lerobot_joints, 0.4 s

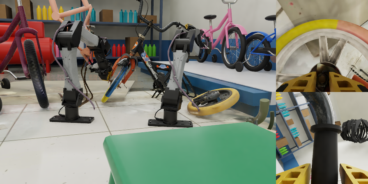R joints -21 116 90 72 -40 -42, 521 -322 450, 72 40 57, -36 -48 80, 35. L joints -14 84 66 -41 1 -82, 359 141 150, 50 -13 -86, 79 -33 51, 15. Camera -1040 -187 361, 97 10 -20, 10 -99 1
{"right_j1.pos": -21.3, "right_j2.pos": 115.5, "right_j3.pos": 90.1, "right_j4.pos": 72.0, "right_j5.pos": -39.8, "right_j6.pos": -41.8, "right_grip.pos": 37, "left_j1.pos": -13.6, "left_j2.pos": 84.4, "left_j3.pos": 66.2, "left_j4.pos": -40.9, "left_j5.pos": 0.9, "left_j6.pos": -82.4, "left_grip.pos": 16}

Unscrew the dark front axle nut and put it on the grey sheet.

{"right_j1.pos": -22.5, "right_j2.pos": 117.2, "right_j3.pos": 89.4, "right_j4.pos": 72.0, "right_j5.pos": -38.6, "right_j6.pos": -42.4, "right_grip.pos": 0, "left_j1.pos": -13.2, "left_j2.pos": 96.2, "left_j3.pos": 84.3, "left_j4.pos": -62.0, "left_j5.pos": 1.3, "left_j6.pos": -94.0, "left_grip.pos": 0}
